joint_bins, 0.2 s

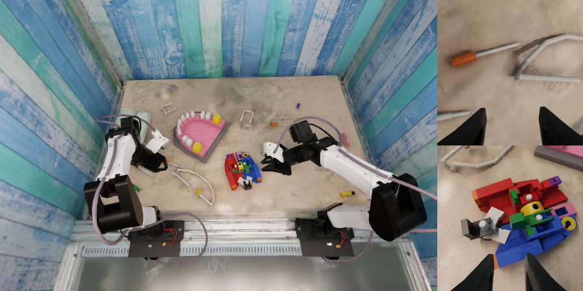R joints 24 73 42 -34 -40 -53, 206 -96 111, 4 72 -70, 100 -7 -1, 26. L joints 12 77 54 -65 20 46, 222 294 97, 9 -32 -94, -56 -80 22, 44. Camera -176 59 924, 50 1 -86, -1 -100 -2

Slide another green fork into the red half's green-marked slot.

128 128 128 128 128 128 71 158 121 122 120 131 161 125
